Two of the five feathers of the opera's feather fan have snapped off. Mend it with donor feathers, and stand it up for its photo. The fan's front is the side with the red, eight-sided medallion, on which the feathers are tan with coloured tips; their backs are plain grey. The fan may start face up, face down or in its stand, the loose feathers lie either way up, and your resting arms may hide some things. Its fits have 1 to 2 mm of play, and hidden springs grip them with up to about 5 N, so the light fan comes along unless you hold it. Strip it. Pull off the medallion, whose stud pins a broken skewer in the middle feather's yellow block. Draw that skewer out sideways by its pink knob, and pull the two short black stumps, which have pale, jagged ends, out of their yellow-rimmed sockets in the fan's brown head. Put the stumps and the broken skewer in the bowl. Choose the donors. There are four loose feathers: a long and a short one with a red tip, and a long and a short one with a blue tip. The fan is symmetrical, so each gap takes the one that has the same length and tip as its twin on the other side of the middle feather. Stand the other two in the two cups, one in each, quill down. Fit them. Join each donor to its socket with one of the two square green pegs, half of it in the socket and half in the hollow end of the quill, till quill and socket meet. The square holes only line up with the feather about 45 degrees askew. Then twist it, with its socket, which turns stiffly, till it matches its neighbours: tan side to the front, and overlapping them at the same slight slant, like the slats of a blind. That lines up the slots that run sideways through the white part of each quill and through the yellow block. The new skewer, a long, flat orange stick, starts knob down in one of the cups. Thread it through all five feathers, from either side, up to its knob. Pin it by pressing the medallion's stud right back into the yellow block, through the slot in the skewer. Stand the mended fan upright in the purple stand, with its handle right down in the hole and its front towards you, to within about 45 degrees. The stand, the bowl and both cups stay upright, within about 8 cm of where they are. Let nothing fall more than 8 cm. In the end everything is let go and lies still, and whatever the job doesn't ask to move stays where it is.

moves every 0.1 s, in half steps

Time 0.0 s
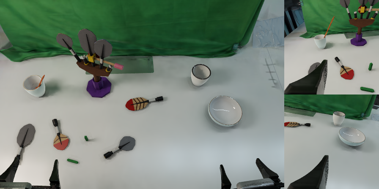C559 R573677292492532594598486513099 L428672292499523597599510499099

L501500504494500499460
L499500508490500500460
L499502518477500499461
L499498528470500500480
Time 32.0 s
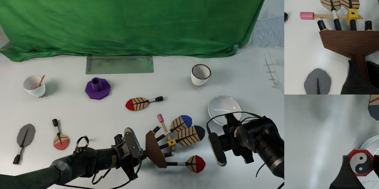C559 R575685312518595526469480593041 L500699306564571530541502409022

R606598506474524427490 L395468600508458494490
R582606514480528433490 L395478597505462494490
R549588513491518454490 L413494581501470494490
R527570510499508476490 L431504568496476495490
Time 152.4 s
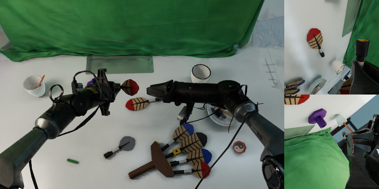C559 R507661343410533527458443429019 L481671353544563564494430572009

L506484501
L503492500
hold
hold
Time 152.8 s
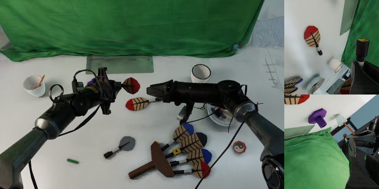C559 R507661343410533527458443429019 L482669353544562565493430571009

hold
R489500505497500500500
R477498512
R459504518494498499500
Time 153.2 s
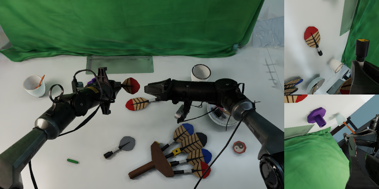C559 R504660345410533527458442430019 L482669353544562565494430571009

R448512521
R455516516
R464516512
R482510506
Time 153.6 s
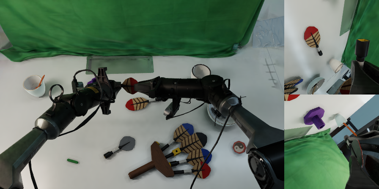C559 R497662347409534526458441430019 L482669353544562565494430571009

R492504503
hold
hold
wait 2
R500500500500500500481
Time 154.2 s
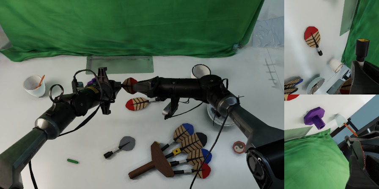C559 R496663348410534526458441431013 L482669353544562565494430571009

R500500500500500500481
R500500500500500500494
hold
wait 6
L500502500500502500520
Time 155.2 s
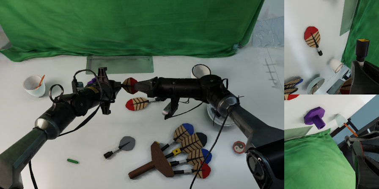C559 R496663348410534526458442430002 L482669353544562565494430571012

L500502500500502500520
L498500501500500500514
hold
hold
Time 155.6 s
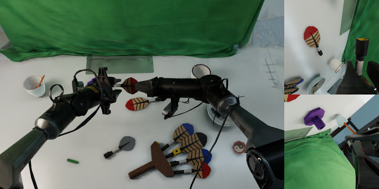C559 R496663348410534526458440432002 L482669353544562565495429570028

hold
hold
hold
hold
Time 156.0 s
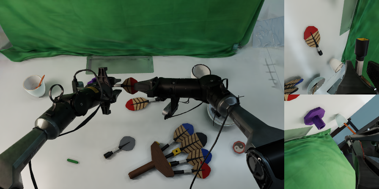C559 R496663348410534526458441431002 L482669353544562565494429570028

L492492489
L486484478
L474472457
L462470438495502504500
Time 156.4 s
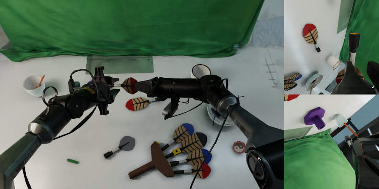C559 R496663348410534526458441431002 L480664350545560566493428569028

L458522419477510517500
L460574405461514528500
L454614393447516539500
L442626384441516541500
